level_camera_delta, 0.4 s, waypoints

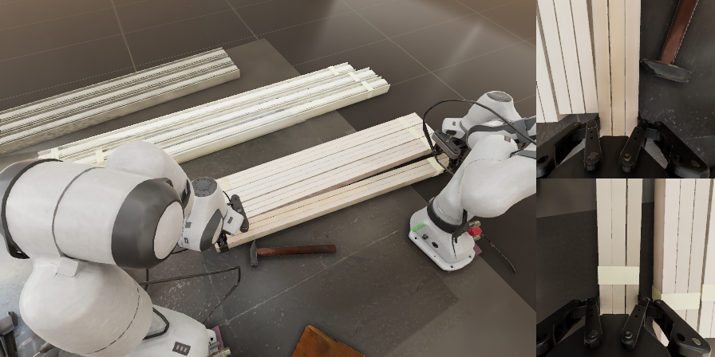R 709 959 722, -4 100 -1, -36 -1 93, 64. L -161 959 393, 0 100 0, 35 0 -94, 64. Camera 979, 0 83 56, 100 0 0

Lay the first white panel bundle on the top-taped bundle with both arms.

R499472496500500500460 L500474500500500500459
